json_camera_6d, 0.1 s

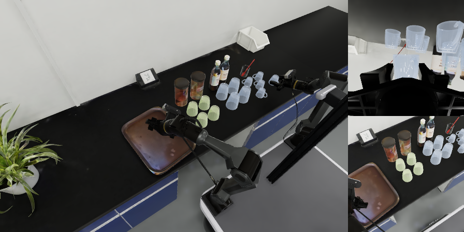R 685 -246 1338, -62 -35 70, -72 62 -32, 49. L -70 60 894, -41 12 90, -86 -38 -34, 67. Camera 1002, 0 -62 -78
{"right": {"position": [0.685, -0.246, 1.338], "rotation": [0.316, 0.702, 0.638, -0.716, 0.618, -0.324], "gripper": 0.049}, "left": {"position": [-0.070, 0.060, 0.894], "rotation": [-0.303, 0.917, -0.261, -0.859, -0.381, -0.341], "gripper": 0.067}}

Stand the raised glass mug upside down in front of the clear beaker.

{"right": {"position": [0.700, -0.234, 1.386], "rotation": [0.265, 0.744, 0.614, -0.721, 0.575, -0.386], "gripper": 0.007}, "left": {"position": [-0.086, 0.077, 0.883], "rotation": [-0.234, 0.934, -0.271, -0.867, -0.327, -0.375], "gripper": 0.068}}
